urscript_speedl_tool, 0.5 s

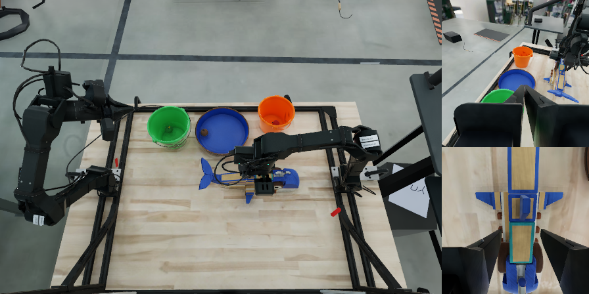R 129 902 314, -2 100 0, -1 0 100, 49. L -285 655 441, 85 42 32, 36 -1 -93, 0. Camera 1021, -1 90 43, 100 2 0

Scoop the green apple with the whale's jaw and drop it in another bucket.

speedl(in_tool([0.002, -0.001, -0.123, 0.00, 0.01, 0.00]), a=5) # right
rq_move(97) # right
speedl(in_tool([0.000, 0.000, 0.000, 0.00, 0.00, 0.00]), a=5) # left
rq_move(253) # left
